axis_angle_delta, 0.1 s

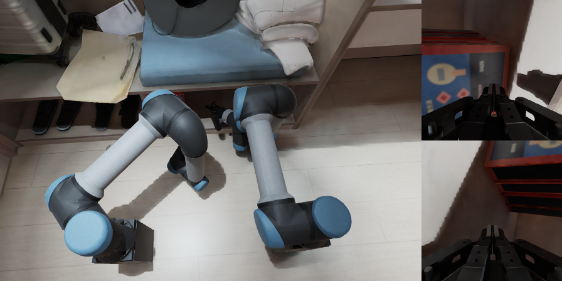R 685 -27 59, 69 59 -42, 32 27 91, 1. L 620 147 57, 87 26 -43, -41 -12 -90, 1. Camera -108 -2 1175, 46 -2 -89, -6 -100 -1

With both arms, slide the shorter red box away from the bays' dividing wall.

right position: 0.1 -0.4 0.3; rotation: 0.00 -0.07 -1.00 0.8; gripper: 0.0
left position: 0.3 -0.4 0.2; rotation: 0.02 -0.72 -0.69 0.6; gripper: 0.0
